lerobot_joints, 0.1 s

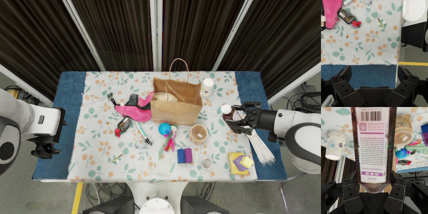R joints 55 -59 -92 -152 -9 147 47, 441 -319 205, 39 71 -59, -88 48 0, 56. L joints 3 -39 7 -155 5 116 51, 329 307 302, 0 0 -100, -100 0 0, 85. Camera 200 -37 872, 38 1 -92, 0 -100 -2
{"right_j1.pos": 54.8, "right_j2.pos": -58.9, "right_j3.pos": -91.9, "right_j4.pos": -151.8, "right_j5.pos": -9.3, "right_j6.pos": 146.5, "right_j7.pos": 47.3, "right_grip.pos": 66, "left_j1.pos": 2.9, "left_j2.pos": -39.3, "left_j3.pos": 6.8, "left_j4.pos": -155.0, "left_j5.pos": 4.7, "left_j6.pos": 115.5, "left_j7.pos": 50.7, "left_grip.pos": 100}

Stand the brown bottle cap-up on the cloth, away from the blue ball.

{"right_j1.pos": 62.1, "right_j2.pos": -66.8, "right_j3.pos": -98.8, "right_j4.pos": -140.7, "right_j5.pos": -7.3, "right_j6.pos": 138.7, "right_j7.pos": 40.5, "right_grip.pos": 53, "left_j1.pos": 2.9, "left_j2.pos": -39.3, "left_j3.pos": 6.8, "left_j4.pos": -155.0, "left_j5.pos": 4.7, "left_j6.pos": 115.5, "left_j7.pos": 50.7, "left_grip.pos": 100}
